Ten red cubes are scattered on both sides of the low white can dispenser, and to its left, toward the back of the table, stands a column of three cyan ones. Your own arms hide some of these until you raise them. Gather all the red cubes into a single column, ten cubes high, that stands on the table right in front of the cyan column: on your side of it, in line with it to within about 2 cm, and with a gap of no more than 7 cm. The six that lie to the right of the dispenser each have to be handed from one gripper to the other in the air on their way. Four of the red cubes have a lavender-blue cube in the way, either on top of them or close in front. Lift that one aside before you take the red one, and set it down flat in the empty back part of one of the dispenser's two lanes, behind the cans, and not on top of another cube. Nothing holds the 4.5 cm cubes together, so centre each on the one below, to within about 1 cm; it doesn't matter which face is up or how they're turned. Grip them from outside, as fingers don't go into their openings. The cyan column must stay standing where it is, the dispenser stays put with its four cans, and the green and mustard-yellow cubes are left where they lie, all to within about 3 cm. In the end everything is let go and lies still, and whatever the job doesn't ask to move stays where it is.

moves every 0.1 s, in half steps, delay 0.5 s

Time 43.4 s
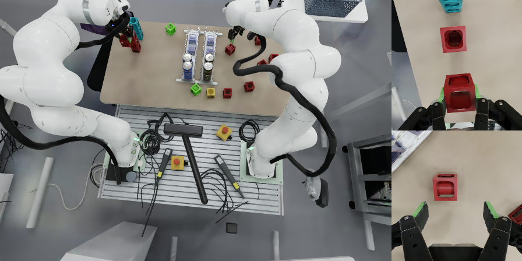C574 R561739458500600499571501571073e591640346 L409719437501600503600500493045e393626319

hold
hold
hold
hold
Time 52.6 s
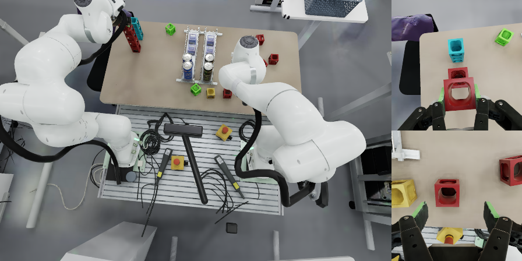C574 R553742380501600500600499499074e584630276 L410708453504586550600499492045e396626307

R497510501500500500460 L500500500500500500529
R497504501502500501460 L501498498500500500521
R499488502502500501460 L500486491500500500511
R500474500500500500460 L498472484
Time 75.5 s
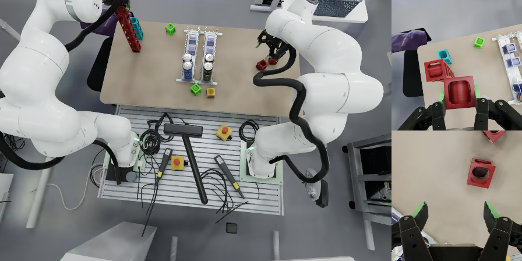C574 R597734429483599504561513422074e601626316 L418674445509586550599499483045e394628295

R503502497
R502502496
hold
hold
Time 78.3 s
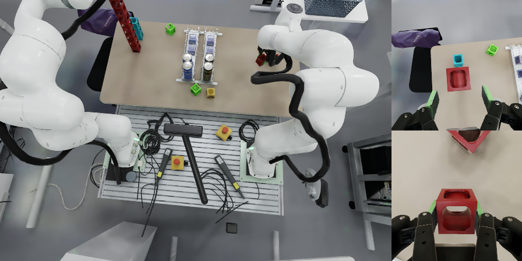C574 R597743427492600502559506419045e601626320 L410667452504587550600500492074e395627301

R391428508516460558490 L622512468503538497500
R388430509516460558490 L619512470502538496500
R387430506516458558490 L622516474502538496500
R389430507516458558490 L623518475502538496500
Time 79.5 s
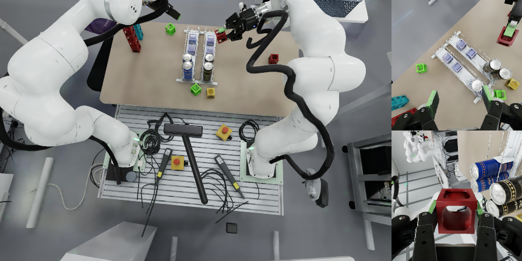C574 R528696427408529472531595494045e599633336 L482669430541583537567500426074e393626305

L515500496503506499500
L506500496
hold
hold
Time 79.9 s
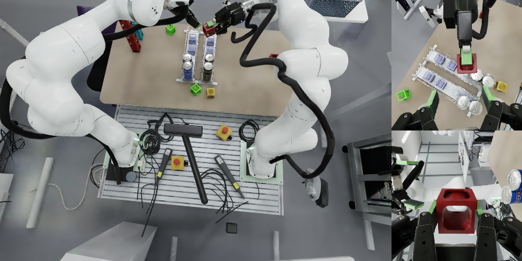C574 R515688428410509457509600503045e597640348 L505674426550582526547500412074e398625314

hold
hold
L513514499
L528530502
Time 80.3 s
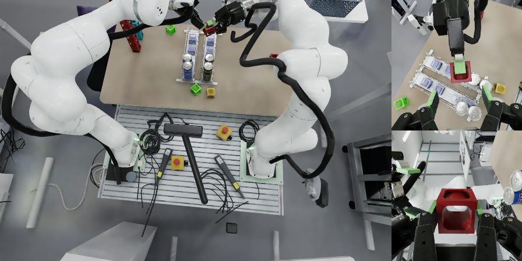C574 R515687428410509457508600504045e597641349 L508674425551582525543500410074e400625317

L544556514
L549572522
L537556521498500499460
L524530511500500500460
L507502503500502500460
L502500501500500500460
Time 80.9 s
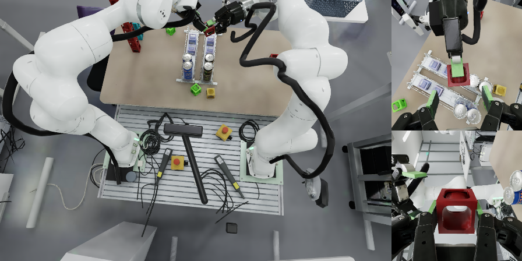C574 R515688428410509457508600504045e597641349 L512678425552582525543500410074e401626318

L499500502500500500460
L502502501500500500460
R499500502500500500529 L502502501500500500460
R501500503500500500529 L502502501500500500460
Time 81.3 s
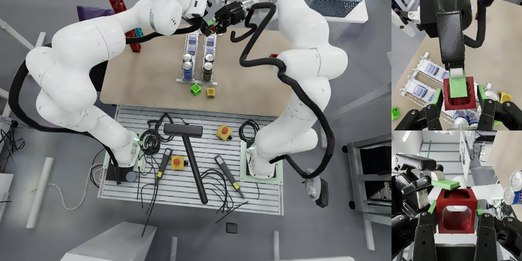C574 R515688428410509457508600504045e597641349 L518688428552582525543500410055e406626324

R516498509500500500529 L486502492
R529498513500500500521 L470502484
R566502523499500497512 L439480479500498500490
R592510529500500496500 L421458480500496500490
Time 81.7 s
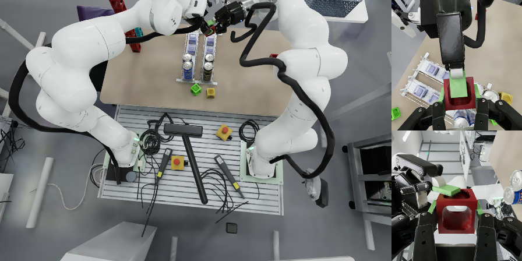C574 R515688428410509457508600504045e597641349 L518688428552582525543500410045e406626324

R615528528505504480500 L394446491497484501490
R618544521507506466500 L377450501497472501490
R612552509510510454500 L366460514498464504490
R611556507511512452500 L372464516498462504490
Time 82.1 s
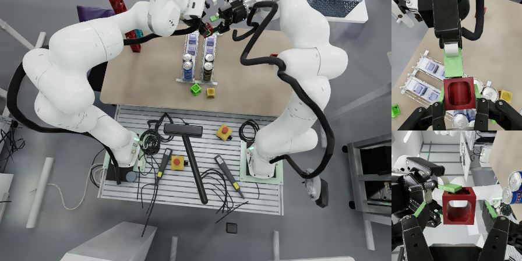C574 R519687431410509458508600504072e598641350 L514688427551582525544500410045e404626321

R613564503510514450500 L373470524497462503490
R613566503510512450500 L370474529497462503490
R611566502510512450500 L370474531498462504490
R609566501509512451500 L371474532498460505490
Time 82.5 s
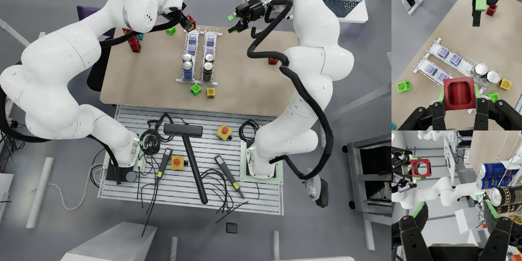C574 R542694437411526462526596506074e603642350 L492677426547582531557499418045e394626309

R611566498509512451500 L373478533497460503490
R613566498510512450500 L372478536497462503490
R614564497512512450500 L372478536497462503490
R614564497512512450500 L372478536496462505490
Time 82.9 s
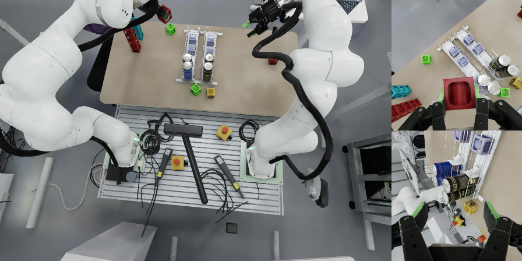C574 R566707439424559474559580508074e604637343 L465671432536584541578498437045e390627298

R616564496510514450500 L381480536498464504490
R615562497510514450500 L388484539497466503490
R607554496508510453500 L422490526497476503490
R601550495509510456500 L451490517497484503490
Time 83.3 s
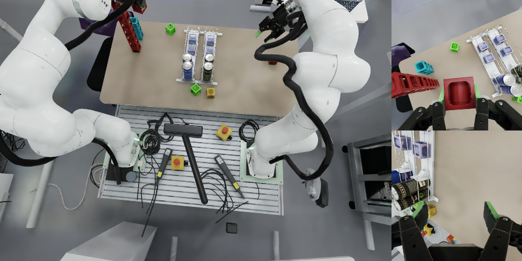C574 R590720440448584485584553506074e604633337 L438666440521585548593498463045e391628295

R572532495505508469500 L484494506499494502490
R544522496505504480500 L490498502
R519504498501500492500
R508502497
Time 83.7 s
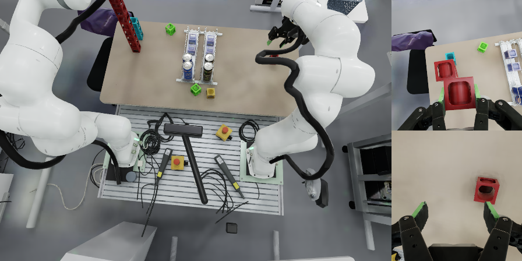C574 R615733441480598496598520499074e604631332 L413663447507586550599499487045e394627296

R500500496
R502500496
R500500496
R500500496
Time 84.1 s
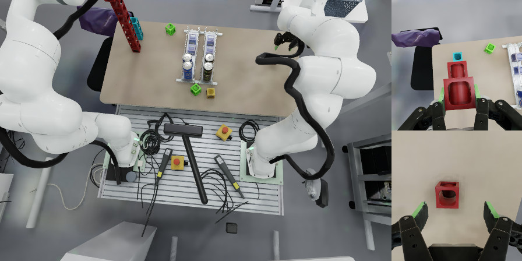C574 R628739441499600500600501495074e604630331 L409662448504587550600500492045e395627298

hold
hold
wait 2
R493512497 L503502517
R485524495498502499500 L504504535
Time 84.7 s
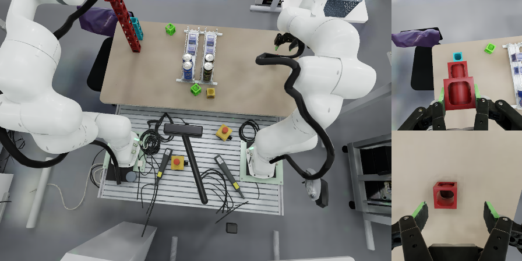C574 R628739440500600500600500495074e604630331 L409662448504587550600500492045e395627299

R475552493 L504514550
R469570495 L504520550
R481578498 L501522527
R495570502 L501518507
R505546504502502501460 L500510496503500499529
R501528503502502501460 L502506496503500499529
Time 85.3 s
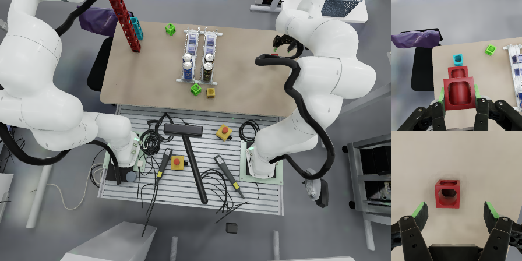C574 R626742439500600499600500495074e603631332 L410663453504587549600500492045e395626302

R497508503502502501460 L501502498501500498529
R497502503502500501460 L501500498500500500521
R498484504500500500460 L502486490500500500511
R499468502499500502460 L501472483
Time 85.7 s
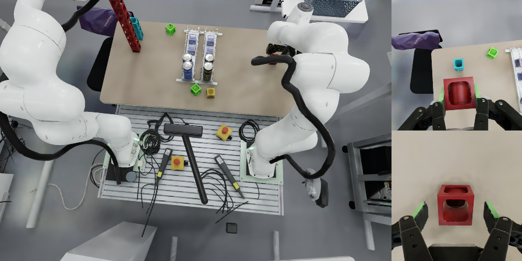C574 R623757438501600499600499494072e602633336 L410667458504587549600500492045e395626308

R477430498499500506460 L502444466
R457408494498498510460 L502426457
R420402492495494526490 L530434454500504500500
R400412492492490538490 L554456459500508500500
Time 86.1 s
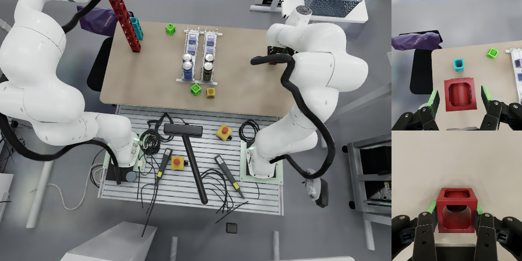C574 R623759438501600500600499494045e602633337 L410667458504587550600500492073e395626306

R391424494490486546490 L594490462501522498500
R389426493489486548490 L613504459502532496500
R382428493490488550490 L622520459502536495500
R384432494490488550490 L619526464503536497500
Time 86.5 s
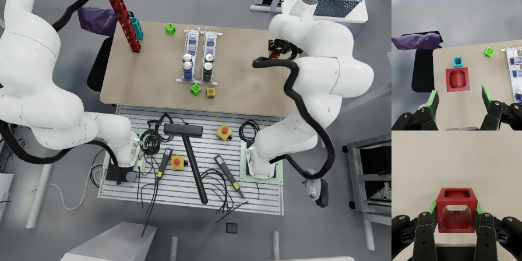C574 R616744437494600499600505495045e602630331 L411655451504586550600500491074e395626302

R382438493491486549490 L620534469503538497500
R382438495491486549490 L621536471503538497500
R379438496491488549490 L619538475504536495500
R379440496491488549490 L621538476502536496500
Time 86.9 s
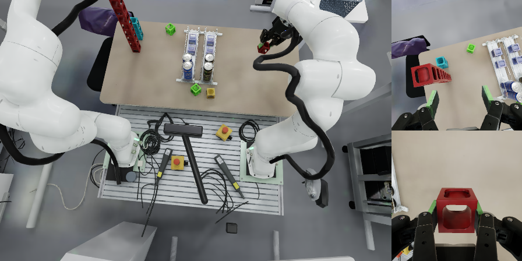C574 R593727435463593490593537503045e602629329 L431652443514586549596499473074e394627298

R380440494491488549490 L622538474502538496500
R380440494489488548490 L621536476502538496500
R382440495491488549490 L622534478504536495500
R379442496491486549490 L623534477503536497500
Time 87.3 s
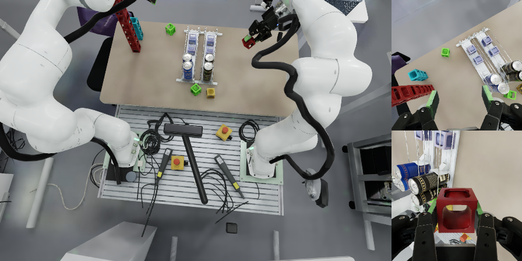C574 R568713433435573479573567508045e601631333 L456659436528585545585499447074e392627298

R385446496490488546490 L616528478502534496500
R392448497491488544490 L608524481502532496500
R426462499495492531490 L573514489502524496500
R455476502495496520490 L548508491501514498500
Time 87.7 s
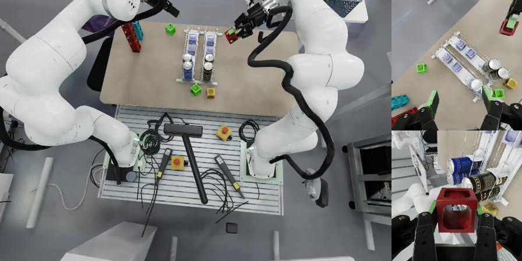C574 R542701430417545468545589508045e600634339 L481667430541584536567499426074e393626305

R485486504499500508490 L516500498
R497494503 L505500498
R500500504
hold
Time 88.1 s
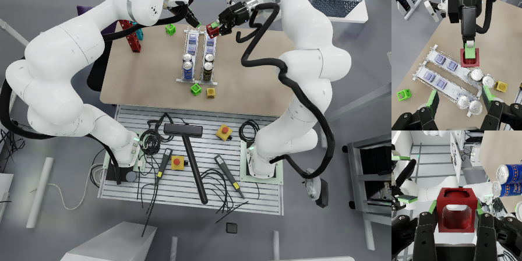C574 R518690428411515458514599504045e597639347 L504673425550582526547500412074e398625314

hold
hold
hold
hold
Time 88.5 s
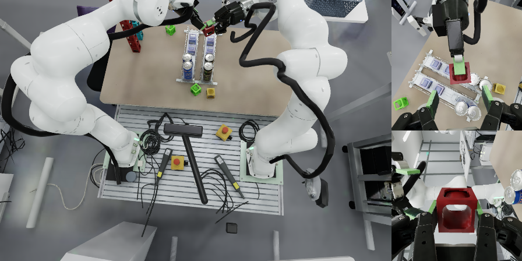C574 R515688428410509457508600503045e596641349 L508674425552582525543500410074e400625317

hold
L512516503
L524532504
L542556515
L549570522
L537554519500500500460
L524530511500500500460
L508500501501500498460
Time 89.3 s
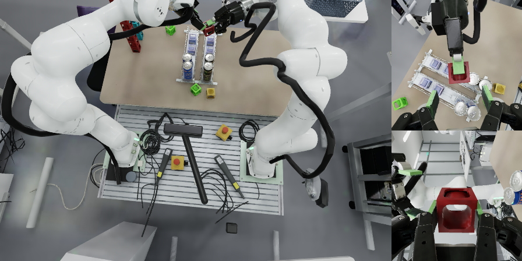C574 R515688428410509457508600503045e596641349 L509676425552582524543500410074e400626318

L502498501500500500460
L502500501500500500460
L503500499500500500460
R502500501500500500529 L503500499500500500460
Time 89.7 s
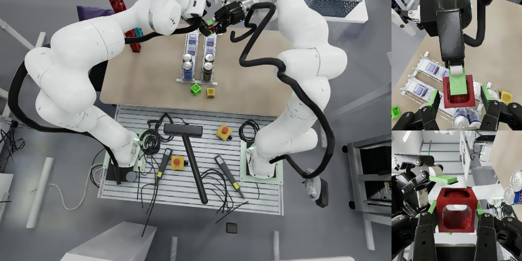C574 R515688428410509457508600503045e596641349 L517688428552582524543500410065e406626324

R502498501500500500529 L503500499500500500460
R518498508500500500529 L486502492
R531496514500500500521 L467504485
R569494531500500500512 L426490480500496500490
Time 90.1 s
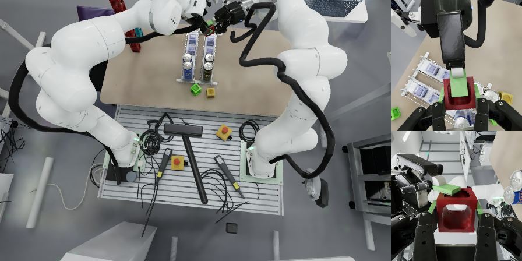C574 R515688428410509457508600503045e596641349 L517688429552582524543500410045e406626324

R597490544 L398474478500494500490
R611488550 L377454490499482502490
R606490548 L376442503497470501490
R568494533 L379436515498462504490
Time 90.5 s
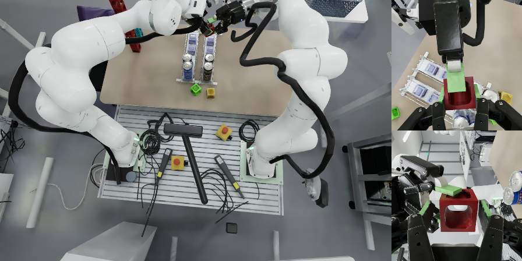C574 R516687430410509457508600503066e597641350 L516688428552582524543499410045e405626323

R544496520 L382436519497462503490
R515498505 L382438523498462504490
R504500500 L380438527497462503490
L379440529497462503490
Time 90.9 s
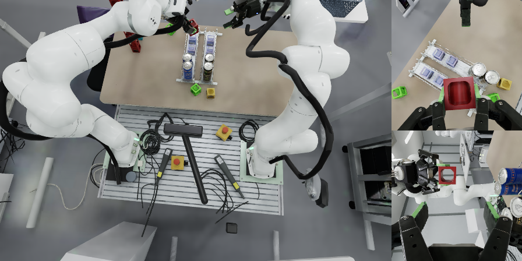C574 R536685439410509458508600504074e603646355 L495681426549582529552499415045e395626311

L380440531496462505490
L379446535498462505490
L379450535498462504490
L373460537497462503490
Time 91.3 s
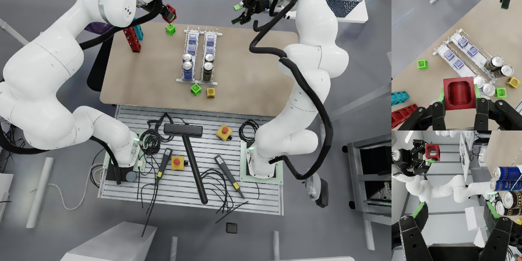C574 R544685443410509457508600504074e606650359 L470668430538583540574498433045e391627300

L373466537497462503490
L379478539497464503490
L385490540497466503490
L417502528497476501490
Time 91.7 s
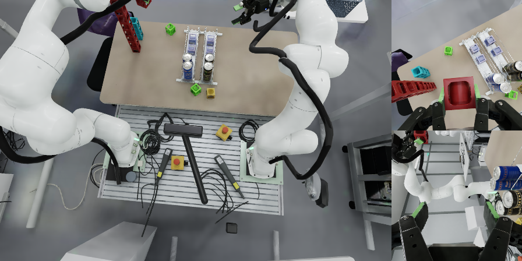C574 R544685443410509457508600503074e606650359 L445656437524585547590499456045e392628296

L450502519499484502490
L484502506499494502490
L492500503
hold
